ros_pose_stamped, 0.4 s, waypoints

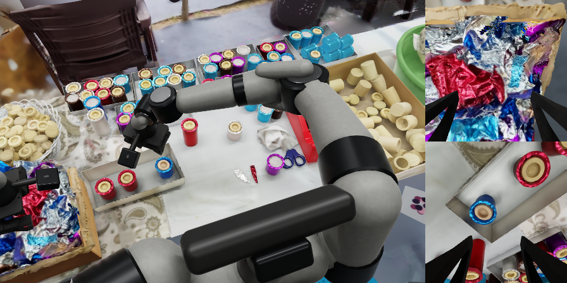R 409 97 139, 0 0 -100, 64 77 0, 59. L 301 401 208, 0 -1 -100, -100 -5 0, 88. Camera -73 86 900, 50 -18 -85, -33 -94 0
right_pose: {position: {x: 0.4087, y: 0.0968, z: 0.1392}, orientation: {x: 0.339, y: 0.941, z: 0.002, w: 0.001}}
right_gripper: {position: 0.0592}
left_pose: {position: {x: 0.3011, y: 0.4006, z: 0.2081}, orientation: {x: 0.724, y: -0.690, z: 0.002, w: 0.003}}
left_gripper: {position: 0.0882}

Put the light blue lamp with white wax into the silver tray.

right_pose: {position: {x: 0.4394, y: -0.0661, z: 0.1372}, orientation: {x: 0.361, y: 0.933, z: 0.002, w: -0.007}}
right_gripper: {position: 0.0606}
left_pose: {position: {x: 0.3012, y: 0.4003, z: 0.2079}, orientation: {x: 0.724, y: -0.690, z: 0.002, w: 0.003}}
left_gripper: {position: 0.0900}
